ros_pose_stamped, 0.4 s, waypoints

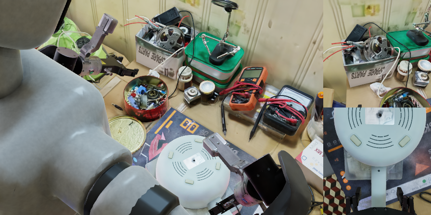R 267 -275 141, 10 24 -97, 93 -37 0, 71. L 467 227 144, 81 -13 -57, -15 -99 2, 71. Camera -109 -360 996, 48 37 -80, 61 -79 0
right_pose: {position: {x: 0.2668, y: -0.2748, z: 0.1407}, orientation: {x: -0.821, y: -0.556, z: -0.108, w: 0.073}}
right_gripper: {position: 0.0706}
left_pose: {position: {x: 0.4674, y: 0.2271, z: 0.1442}, orientation: {x: 0.885, y: -0.062, z: 0.459, w: 0.044}}
left_gripper: {position: 0.0706}

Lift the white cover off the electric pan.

right_pose: {position: {x: 0.2732, y: -0.2594, z: 0.0789}, orientation: {x: -0.820, y: -0.556, z: -0.110, w: 0.072}}
right_gripper: {position: 0.0583}
